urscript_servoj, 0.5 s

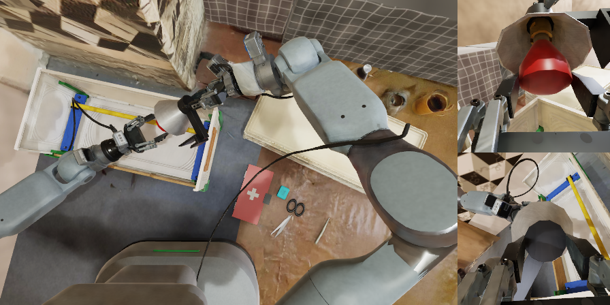R joints -138 -49 71 73 105 -19 -67, 494 -84 476, -16 87 -47, 72 -22 -66, 46. L joints 36 -37 37 -95 -47 -30 19, 455 -3 409, 44 -89 6, -89 -45 -5, 56. Camera 303 -199 1137, 9 2 -100, 0 -100 -2
servoj([-2.4023, -0.8590, 1.2346, 1.2709, 1.8276, -0.3394, -1.1768]) # right
rq_move(139) # right
servoj([0.6234, -0.6493, 0.6470, -1.6575, -0.8245, -0.5186, 0.3290]) # left
rq_move(114) # left

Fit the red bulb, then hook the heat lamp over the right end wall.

servoj([-2.4013, -0.8589, 1.2341, 1.2714, 1.8264, -0.3404, -1.1757]) # right
rq_move(254) # right
servoj([0.6631, -0.6673, 0.6169, -1.7255, -0.6584, -0.4830, 0.1456]) # left
rq_move(218) # left
